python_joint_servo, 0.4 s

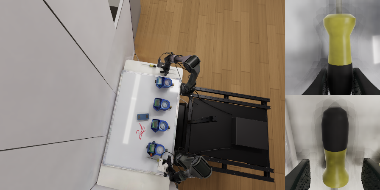R joints -38 103 -48 4 42 -41, 210 -464 26, -4 8 -100, -3 -100 -8, 46. L joints 52 72 -12 -31 40 80, 121 354 39, 21 -21 -95, -7 -98 20, 20. Camera 342 119 1288, 4 -24 -97, -99 -16 0
right.servo_j([-0.672, 1.792, -0.831, 0.077, 0.741, -0.709])
right.gripper.move(0.046)
left.servo_j([0.916, 1.256, -0.218, -0.546, 0.701, 1.401])
left.gripper.move(0.020)

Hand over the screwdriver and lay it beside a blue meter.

right.servo_j([-0.664, 1.818, -0.820, 0.093, 0.689, -0.723])
left.servo_j([0.881, 1.283, -0.204, -0.568, 0.662, 1.366])
left.gripper.move(0.000)
